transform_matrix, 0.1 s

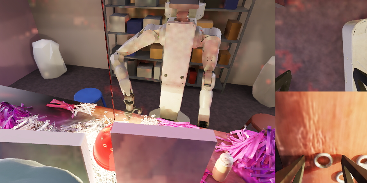R 280 -310 13, 0 1 -100, 100 -5 0, 54. L 116 333 -320, 18 8 -98, -12 -99 -10, 89. Base. Camera 1266 33 986, -79 -22 -57, -27 96 0
right matrix: 0.050 0.999 -0.001 0.280 0.999 -0.050 0.011 -0.310 0.010 -0.001 -1.000 0.013; gripper: 0.054
left matrix: 0.977 -0.118 0.178 0.116 -0.133 -0.988 0.079 0.333 0.166 -0.101 -0.981 -0.320; gripper: 0.089
base: 0.000 0.000 0.000

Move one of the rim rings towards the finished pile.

right matrix: 0.049 0.999 -0.007 0.279 0.999 -0.049 0.010 -0.309 0.009 -0.007 -1.000 0.012; gripper: 0.014
left matrix: 0.977 -0.118 0.178 0.117 -0.133 -0.988 0.079 0.333 0.167 -0.100 -0.981 -0.320
